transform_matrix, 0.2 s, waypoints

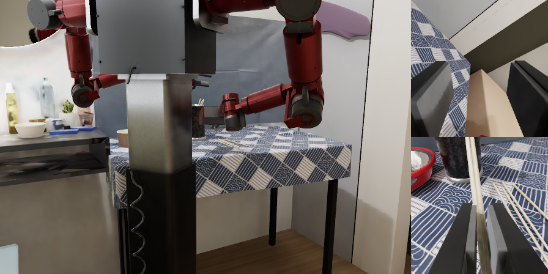R 415 16 103, 71 55 -44, 61 -80 -2, 7. L 527 105 286, 56 -81 -14, -40 -42 82, 41. Camera -817 -560 295, 88 44 -18, 45 -89 0
right matrix: 0.363 0.605 0.708 0.415 0.250 -0.796 0.552 0.016 0.898 -0.023 -0.440 0.103; gripper: 0.007
left matrix: 0.724 -0.396 0.565 0.527 0.407 -0.416 -0.813 0.105 0.557 0.818 -0.141 0.286; gripper: 0.041

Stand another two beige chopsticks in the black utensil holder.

right matrix: 0.304 0.627 0.717 0.412 0.209 -0.778 0.592 0.003 0.929 -0.030 -0.368 0.126; gripper: 0.001
left gripper: 0.040
